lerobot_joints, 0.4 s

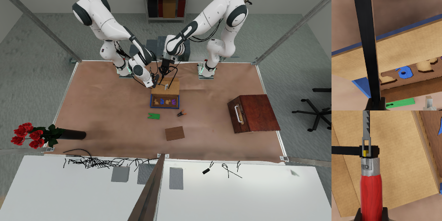R joints 77 3 -30 -129 25 120 -36, 266 -122 205, -36 13 -92, 85 -36 -39, 23. L joints -26 6 -49 -134 67 143 74, 210 -18 212, 55 -22 -81, 39 92 1, 9. Camera 854 35 1063, -31 -2 -95, -2 100 -1
{"right_j1.pos": 76.8, "right_j2.pos": 2.9, "right_j3.pos": -29.8, "right_j4.pos": -129.5, "right_j5.pos": 25.4, "right_j6.pos": 120.0, "right_j7.pos": -36.1, "right_grip.pos": 27, "left_j1.pos": -26.4, "left_j2.pos": 5.9, "left_j3.pos": -49.4, "left_j4.pos": -133.6, "left_j5.pos": 67.5, "left_j6.pos": 143.1, "left_j7.pos": 74.0, "left_grip.pos": 10}

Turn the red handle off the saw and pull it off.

{"right_j1.pos": 79.5, "right_j2.pos": -5.0, "right_j3.pos": -23.3, "right_j4.pos": -137.8, "right_j5.pos": -1.9, "right_j6.pos": 133.1, "right_j7.pos": -9.9, "right_grip.pos": 0, "left_j1.pos": -26.4, "left_j2.pos": 6.3, "left_j3.pos": -49.4, "left_j4.pos": -133.3, "left_j5.pos": 67.4, "left_j6.pos": 143.2, "left_j7.pos": 74.0, "left_grip.pos": 0}
